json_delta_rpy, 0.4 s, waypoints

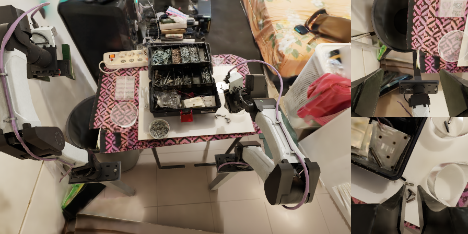R 230 -276 87, 63 29 -72, 42 -91 1, 17. L 269 352 287, 46 -1 -89, -1 -100 1, 87. Camera -199 -20 836, 46 -3 -89, -7 -100 -1

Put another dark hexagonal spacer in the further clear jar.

{"right": {"position": {"x": -43.0, "y": 14.0, "z": -25.1}, "rotation": {"roll": 2.6, "pitch": -3.8, "yaw": -12.3}}, "left": {"position": {"x": -0.2, "y": -0.1, "z": 0.1}}}
